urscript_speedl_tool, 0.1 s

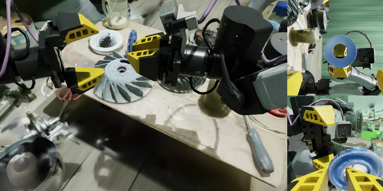R -9 256 323, -98 1 19, 19 1 98, 21. L -85 259 323, 95 2 32, 1 -100 2, 93. Camera 475, 2 76 65, 100 -3 0

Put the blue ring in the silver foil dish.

speedl(in_tool([0.000, 0.000, 0.000, 0.00, 0.00, 0.00]), a=5) # right
rq_move(212) # right
speedl(in_tool([-0.005, 0.002, 0.118, 0.02, 0.03, 0.00]), a=5) # left
rq_move(15) # left
